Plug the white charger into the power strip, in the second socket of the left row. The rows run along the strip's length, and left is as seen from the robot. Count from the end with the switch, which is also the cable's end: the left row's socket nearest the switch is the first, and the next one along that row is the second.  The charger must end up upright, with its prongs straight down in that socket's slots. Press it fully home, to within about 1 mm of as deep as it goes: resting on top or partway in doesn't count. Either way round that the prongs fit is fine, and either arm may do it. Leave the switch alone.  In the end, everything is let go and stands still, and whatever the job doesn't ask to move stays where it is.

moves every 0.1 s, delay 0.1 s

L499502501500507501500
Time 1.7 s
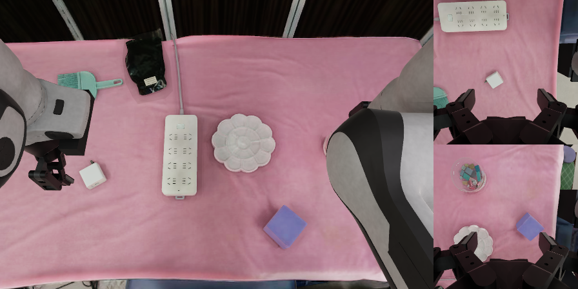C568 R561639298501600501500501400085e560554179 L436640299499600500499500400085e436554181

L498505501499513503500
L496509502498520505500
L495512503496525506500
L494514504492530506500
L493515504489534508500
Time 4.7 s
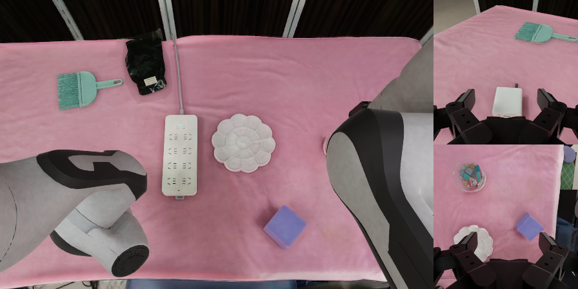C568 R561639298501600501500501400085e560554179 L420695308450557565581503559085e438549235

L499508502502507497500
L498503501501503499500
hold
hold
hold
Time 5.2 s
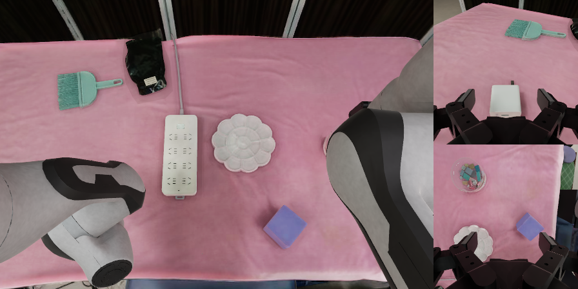C568 R561639298501600501500501400085e560554179 L420697308456557569584500554085e437550239

hold
L498506502
L497511503
L496518506500500500493
L496520507500501500493
L496519507500501500488
L496518506500500500493
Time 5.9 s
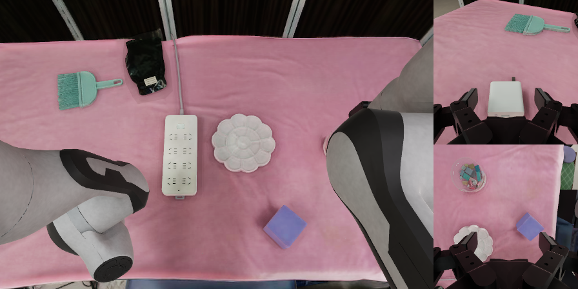C568 R561639298501600501500501400085e560554179 L418705311456557569584500553076e438553248

L498512504500500500489
L500507503500500500494
L500502501500500500466
L500500501500500500470
L500500500500500500473
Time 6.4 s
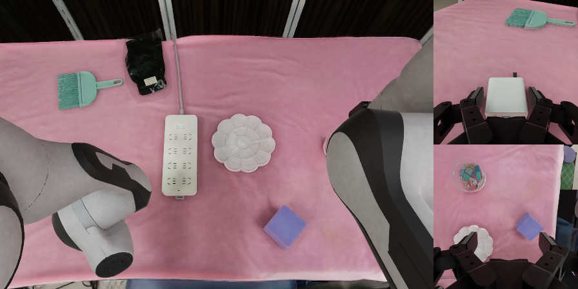C568 R561639298501600501500501400085e560554179 L417708312456558569584500554053e439556254

L500501500500500500482
L500501500500500500488
L500501500500500500488
L503493500501498498488
L506485501501496496490
L513476502504487487490
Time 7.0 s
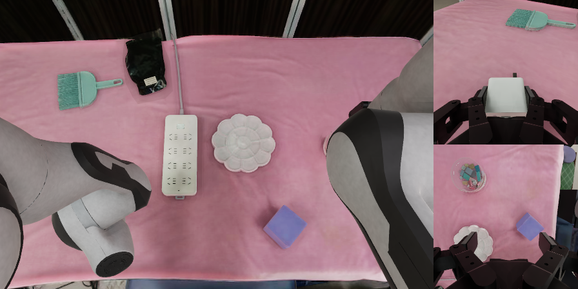C568 R561639298501600501500501400085e560554179 L418706312456558568583497556047e439555251

L517474503506479479490
L525476504507473473490
L529478506508470470490
L535481508508469468490
L538484508508469468490
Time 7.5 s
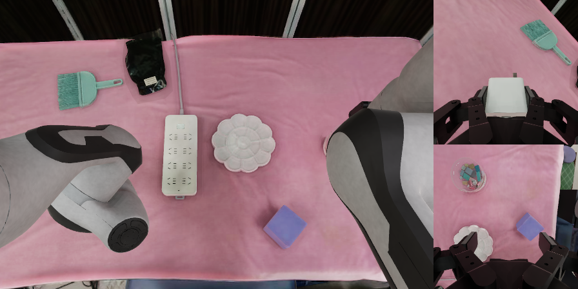C568 R561639298501600501500501400085e560554179 L430694315457571556534455583047e438549235

L540489507508469469490
L542490508509469469490
L543494508509469469490
L542495509508469469490
L542499510508470470490
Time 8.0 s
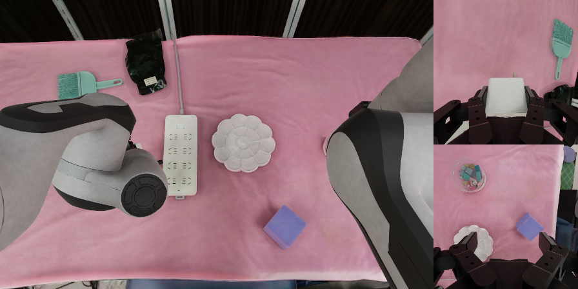C568 R561639298501600501500501400085e560554179 L451689320472583548455445570047e439548233

L543501510508470470490
L540504509508472471490
L535504508508475474490
L520503506505484484490
L520505505505485484490
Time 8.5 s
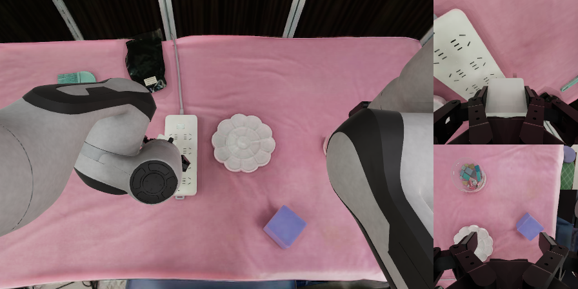C568 R561639298501600501500501400085e560554179 L469691325489585551410470531047e441550239

L519505505505482482490
L518505504505486485490
L514506503504489488490
L509504503504487487490
L506504502504490489490
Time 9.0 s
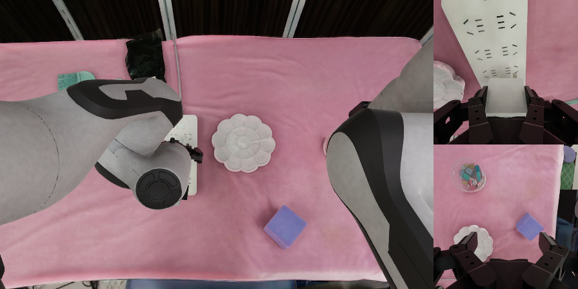C568 R561639298501600501500501400085e560554179 L475693327497583556400494503047e443552243

L504505501502494493490
L501502500501497497490
hold
hold
hold
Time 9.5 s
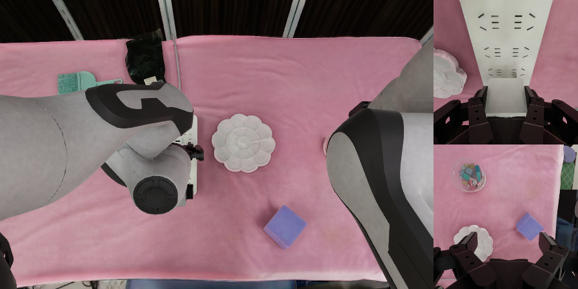C568 R561639298501600501500501400085e560554179 L476694327499582557400500498047e443552245

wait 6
L500503501
L499505502
L499506502
L500505502
L501502501
hold
hold
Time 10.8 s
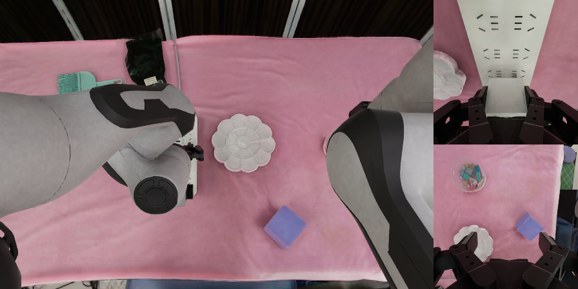C568 R561639298501600501500501400085e560554179 L476695327499582557400500498047e444553246

hold
hold
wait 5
L500501500
L500502500
L500503500
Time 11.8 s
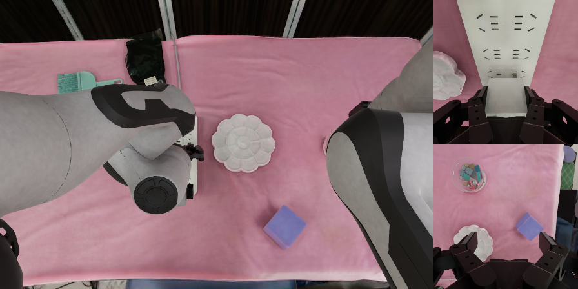C568 R561639298501600501500501400085e560554179 L476696327499582557400500498047e444553247

L500503500
L500504500
L500504500
L500503500
hold
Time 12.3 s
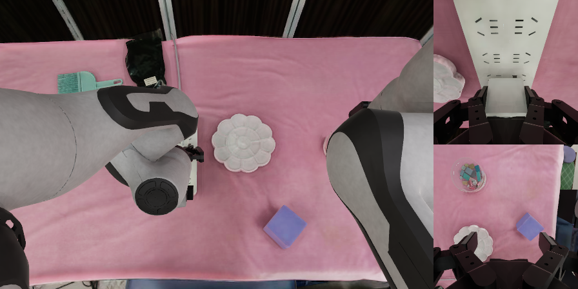C568 R561639298501600501500501400085e560554179 L476698327499582557400500498047e444554248

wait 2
L500501500
L500502501
L500504500
L500505501
L500505500
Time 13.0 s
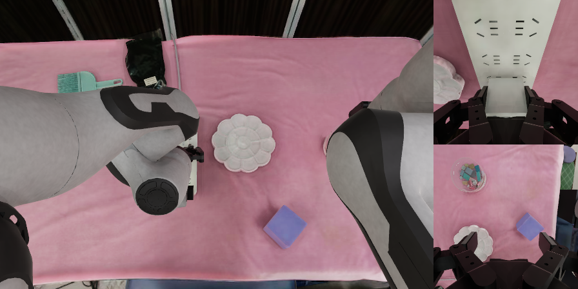C568 R561639298501600501500501400085e560554179 L476699327499582557400500498047e444554249

L500504500
L500505500
L499505500
L499506500
L500506500
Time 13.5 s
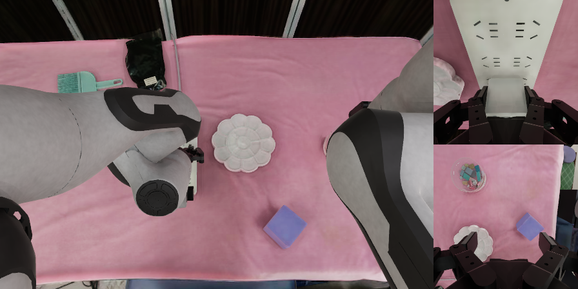C568 R561639298501600501500501400085e560554179 L476700327499582557400500498047e444555250

L500503501
L500500500
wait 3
L500500500500500500523
L500500500500500500523
L500499500500500500537
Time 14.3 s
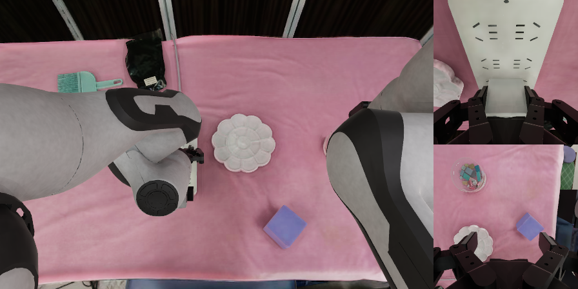C568 R561639298501600501500501400085e560554179 L476700327499582557400500498056e444555250

L500499500500500500529
L500494498500500500520
L500489496500500500511
L499474492
L498464488
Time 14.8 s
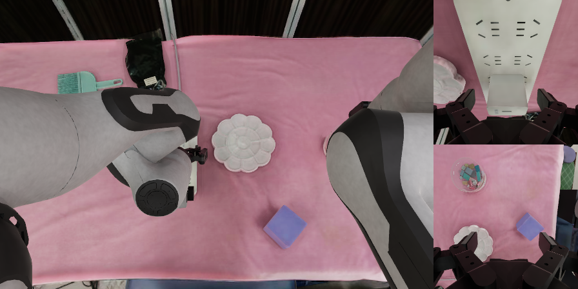C568 R561639298501600501500501400085e560554179 L476696326499582558400500498085e443553245

L498459487
L499462487
L499474490
L499481492
L498492496
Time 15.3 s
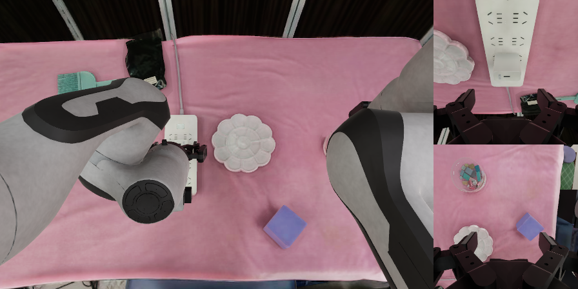C568 R561639298501600501500501400085e560554179 L476679322499582558400500498085e440547228

L499498498
hold
hold
hold
hold
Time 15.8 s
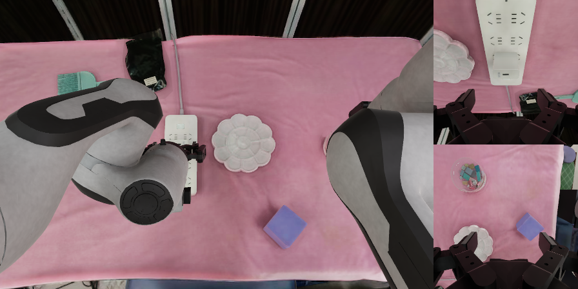C568 R561639298501600501500501400085e560554179 L476678321499582558400500498085e440547225

hold
hold
hold
hold
hold
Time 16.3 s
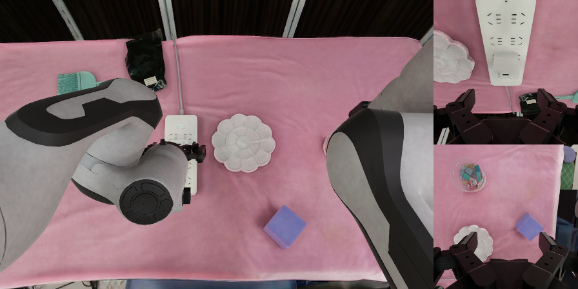C568 R561639298501600501500501400085e560554179 L476678321499582557400500498085e440547226

hold
hold
hold
hold
hold
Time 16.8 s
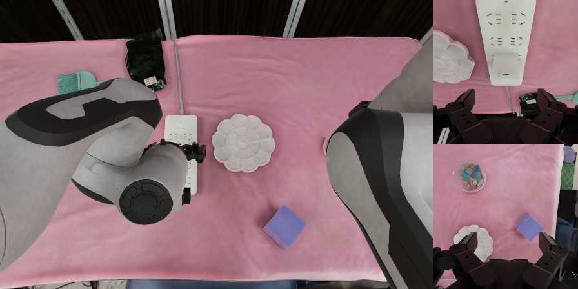C568 R561639298501600501500501400085e560554179 L476678321499582557400500498085e440547226

done
